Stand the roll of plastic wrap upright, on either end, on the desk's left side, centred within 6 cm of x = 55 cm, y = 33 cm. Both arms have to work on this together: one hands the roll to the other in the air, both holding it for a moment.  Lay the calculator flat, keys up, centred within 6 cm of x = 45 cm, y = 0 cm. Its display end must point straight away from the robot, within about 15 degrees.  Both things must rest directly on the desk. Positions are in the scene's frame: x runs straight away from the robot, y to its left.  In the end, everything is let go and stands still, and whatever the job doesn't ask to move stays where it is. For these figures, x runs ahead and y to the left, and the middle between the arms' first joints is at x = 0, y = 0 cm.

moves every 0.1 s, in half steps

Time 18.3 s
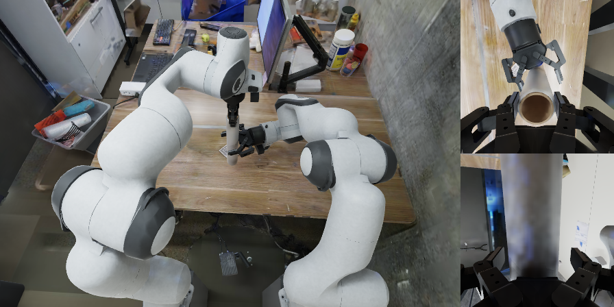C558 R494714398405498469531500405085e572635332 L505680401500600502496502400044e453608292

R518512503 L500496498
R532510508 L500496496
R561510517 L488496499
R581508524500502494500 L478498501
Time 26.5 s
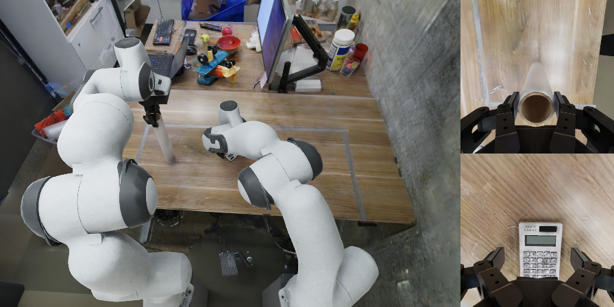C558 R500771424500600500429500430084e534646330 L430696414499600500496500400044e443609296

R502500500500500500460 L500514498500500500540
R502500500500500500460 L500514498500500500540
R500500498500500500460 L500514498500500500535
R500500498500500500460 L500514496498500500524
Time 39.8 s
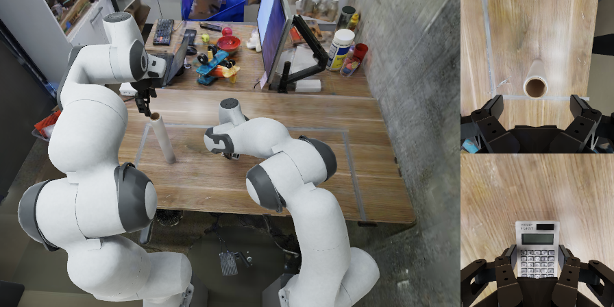C558 R502762417502600499473499404052e539636325 L430677414499600501496501400085e443608294

R508496464502446504490
R506496464502446504490
R506496466502446504490
R506496466502446504490
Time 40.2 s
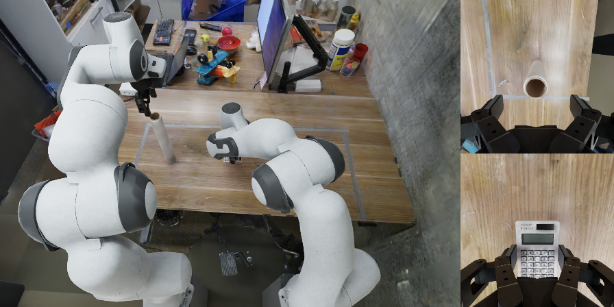C558 R504762412502600499498499400052e542633323 L430677414499600501496501400085e443608294

R508496466502446504490
R508496466502446504490
R508496468502446504490
R508496468502446506490
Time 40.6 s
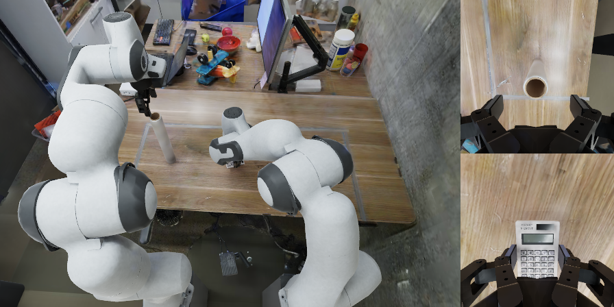C558 R506762406502600499527498404052e544630321 L430677414499600501496501400085e443608294

R506496468502446506490
R506496468502446504490
R508494468502446504490
R506494470504446504490
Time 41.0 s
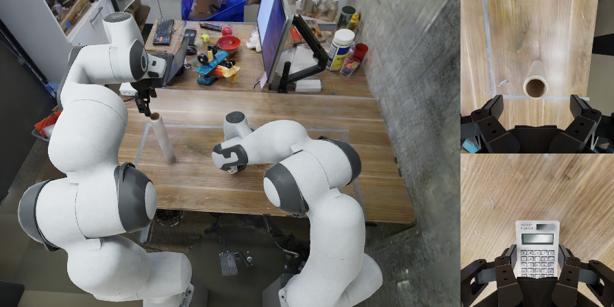C558 R508762400502600498557497418052e548627319 L430677414499600501496501400085e443608294

R506494470504446504490
R506494470504446504490
R506494470502446504490
R506494470502446504490
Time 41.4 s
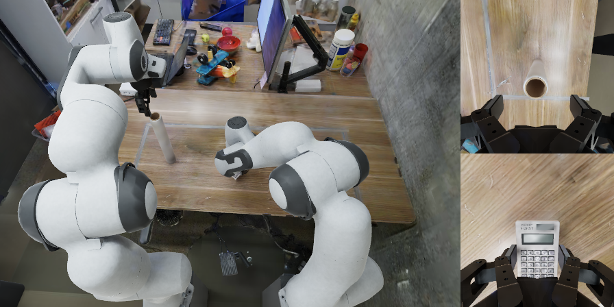C558 R509762395502600498578497438052e550624317 L430677414499600501496501400085e443608294

R506494470502448504490
R507494472504448506490
R507494472504446506490
R509492472504446504490
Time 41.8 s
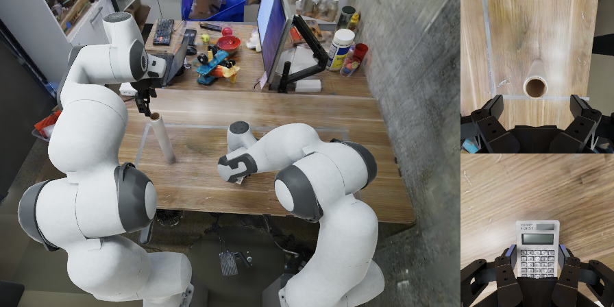C558 R511763389501600498593498463052e553622315 L430677414499600501496501400085e443608294

R509498474504446504490
R507502476502446504490
R501516482502456504490
R499530490504464504490
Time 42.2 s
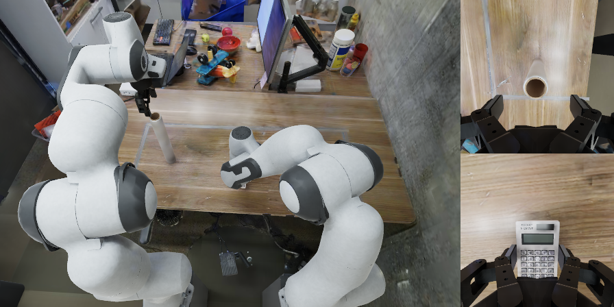C558 R513764384502600498599498489052e555621314 L430677414499600501496501400085e443608294

R496538500504480504490
R492546506502490504490
R489542513502496506490
R487538519
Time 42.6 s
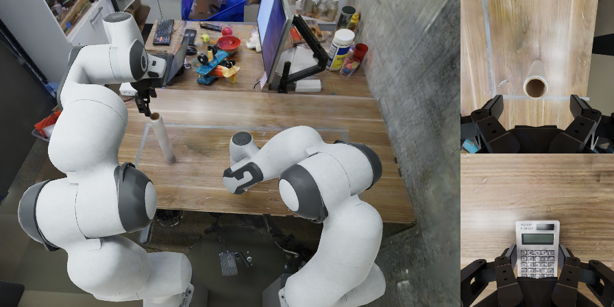C558 R513768382502600499600498496052e555621315 L430677414499600501496501400085e443608294

R489530521502500506534
R489524523502502504534
R491518522502502504534
R489516525502502504525
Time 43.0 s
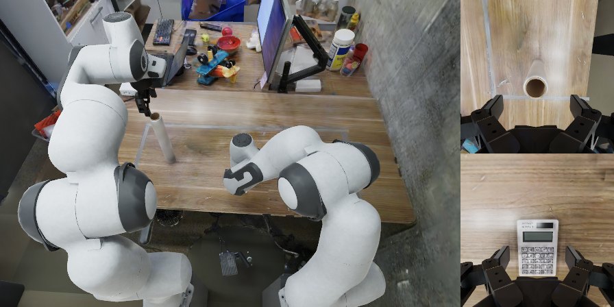C558 R513769382502600499600498497072e554622316 L430677414499600501496501400085e443608294

R489514525502502504513
R489514525
R489514525
R489514525
R489514525
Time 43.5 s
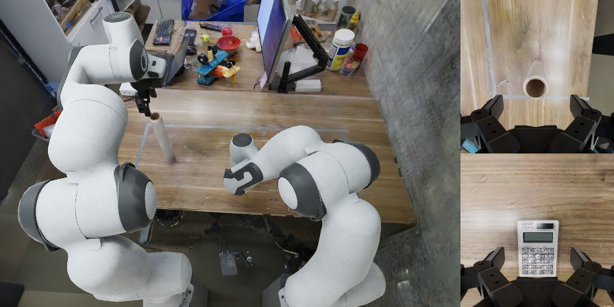C558 R513769382501600499600499497085e554622316 L430677414499600501496501400085e443608294

R491516522
R491514517
R493512510
R492490504
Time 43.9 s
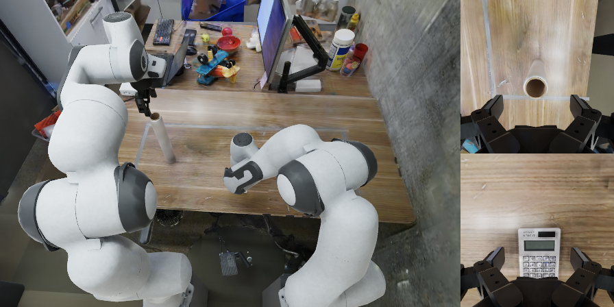C558 R513771384500600500600500496085e554624318 L430677414499600501496501400085e443608294

R494470502
R494430502
R496394498
R500370494
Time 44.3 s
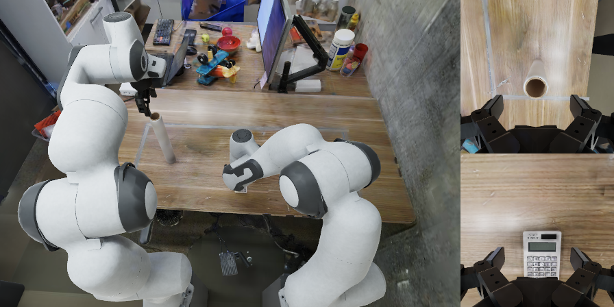C558 R512765387500600501600500496085e555622316 L430677414499600501496501400085e443608294

R501358488
R503388482
R503424478
R503460474
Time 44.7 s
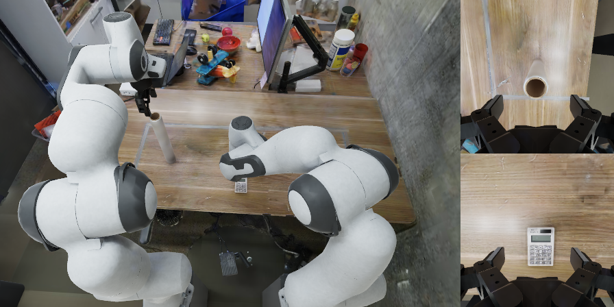C558 R512750388501600502600499497085e558616307 L430677414499600501496501400085e443608294

R503484472
R503492472494502502500
R501492472
R501490474
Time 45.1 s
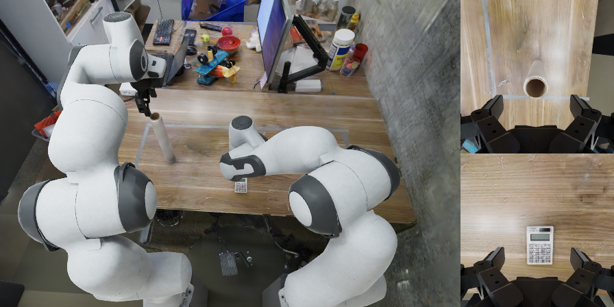C558 R512750388501600502600499496085e558616306 L430677414499600501496501400085e443608294

R499490476
R499490476
R499490476
R499490476
R499490476
R501490478
R503488484
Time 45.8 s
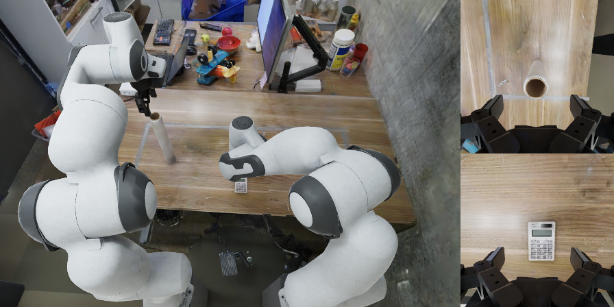C558 R512750386500600500600500496085e558615305 L430677414499600501496501400085e443608294

R503488490
R504490494
R504492496
R502494496
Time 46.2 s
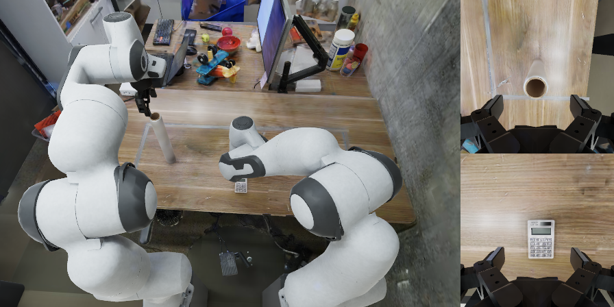C558 R512749385500600500600500496085e558615305 L430677414499600501496501400085e443608294

R502494496
R502496496
R500496498
hold
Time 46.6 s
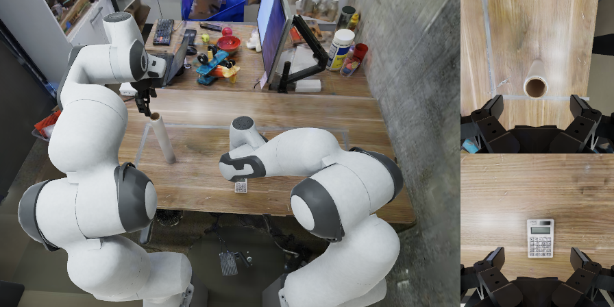C558 R512749385500600500600500496085e558615304 L430677414499600501496501400085e443608294

hold
hold
hold
hold
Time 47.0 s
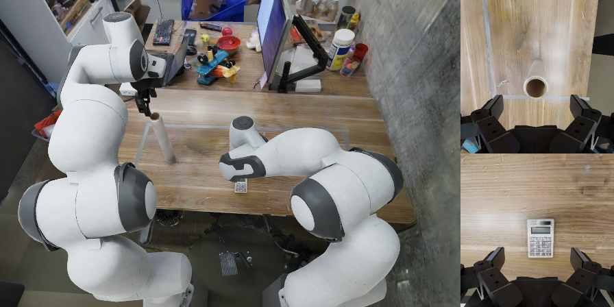C558 R512749385500600500600500496085e558615304 L430677414499600501496501400085e443608294

hold
hold
hold
hold
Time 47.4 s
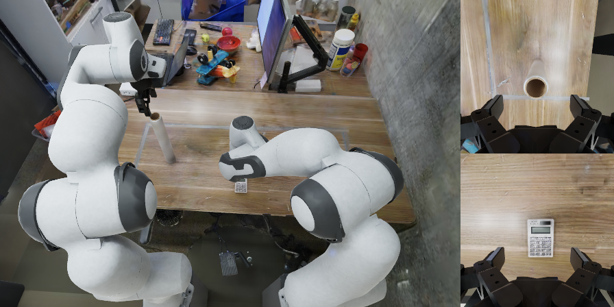C558 R512748385500600500600500496085e558614304 L430677414499600501496501400085e443608294

hold
hold
hold
hold
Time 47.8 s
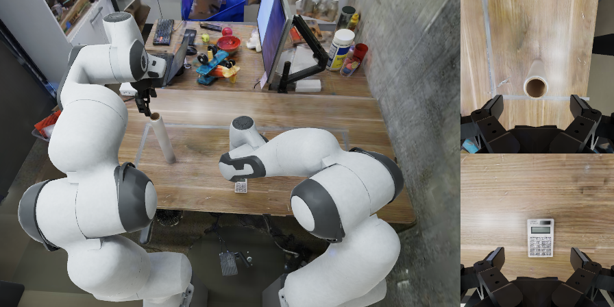C558 R512748385500600500600500496085e558614304 L430677414499600501496501400085e443608294

done
